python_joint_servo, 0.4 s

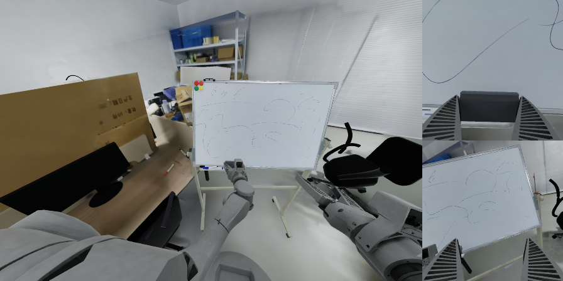R joints -139 -36 19 -166 46 4 -29, 364 -245 278, 94 3 -34, -8 -95 -30, 119. L joints 53 -6 31 -94 -7 24 44, 633 47 61, 90 17 -41, 16 -99 -6, 108. Base. Head 12 36. Camera 49 37 674, 79 20 -58, 19 -98 -8
right.servo_j([-2.427, -0.636, 0.335, -2.902, 0.801, 0.072, -0.512])
right.gripper.move(0.119)
left.servo_j([0.933, -0.103, 0.550, -1.638, -0.123, 0.426, 0.774])
left.gripper.move(0.108)
base.move(0.000, 0.000, 0.000)
head.move(0.204, 0.626)

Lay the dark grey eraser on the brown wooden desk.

left.servo_j([0.935, -0.102, 0.554, -1.640, -0.114, 0.427, 0.778])
left.gripper.move(0.099)
